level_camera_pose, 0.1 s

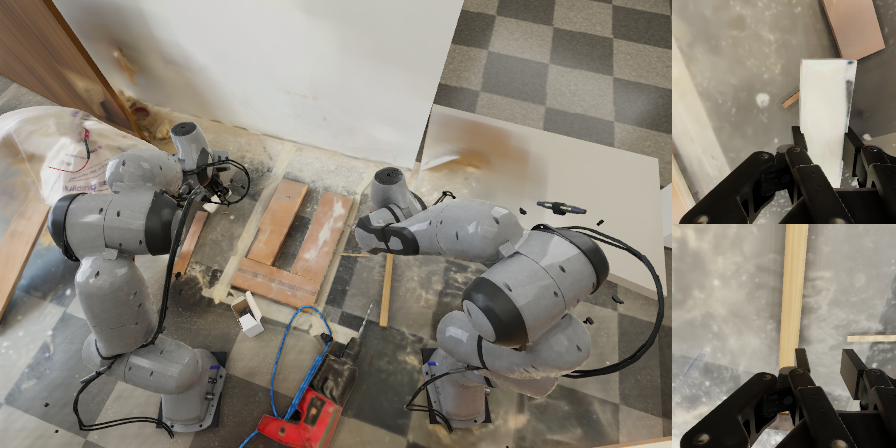R 149 1080 483, 7 99 -9, -99 8 11, 33. L -418 1115 687, 0 100 -2, -82 1 57, 33. Camera 1192, 0 89 46, 100 0 0
R537770371507599491401508511033 L395779422500600498418501557033

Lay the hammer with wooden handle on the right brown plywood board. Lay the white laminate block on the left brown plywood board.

R540772369506600493401506513050 L406777415500600498417501555000
